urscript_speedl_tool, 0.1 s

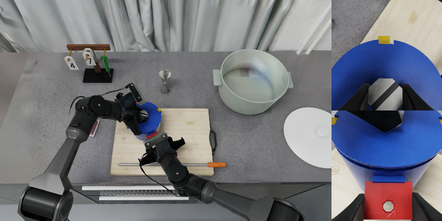R -47 779 312, -38 53 76, 89 -2 46, 44. L -88 730 386, 55 78 29, 45 1 -89, 28. Camera 870, -1 87 48, 100 1 0

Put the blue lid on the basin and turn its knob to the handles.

speedl(in_tool([0.000, 0.000, 0.000, 0.00, 0.00, 0.00]), a=5) # right
rq_move(171) # right
speedl(in_tool([0.007, 0.000, -0.006, 0.04, 0.01, 0.00]), a=5) # left
rq_move(199) # left
